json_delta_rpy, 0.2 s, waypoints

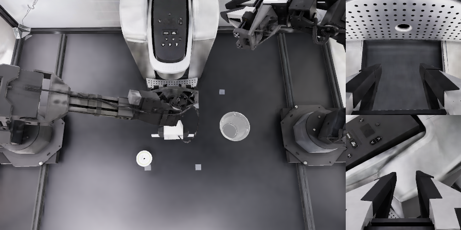R 207 -127 366, 49 73 -47, 84 -55 1, 21. L 150 -2 96, 68 0 -74, -1 100 -1, 41. Camera -150 -6 785, 28 1 -96, 0 -100 -1

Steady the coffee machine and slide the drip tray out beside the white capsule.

{"right": {"position": {"x": 37.9, "y": 30.0, "z": -24.8}, "rotation": {"roll": 0.3, "pitch": 0.6, "yaw": -0.1}, "grip": 0.37}, "left": {"position": {"x": 36.6, "y": -3.0, "z": -25.4}, "rotation": {"roll": 0.9, "pitch": -0.1, "yaw": 0.6}, "grip": 0.66}}
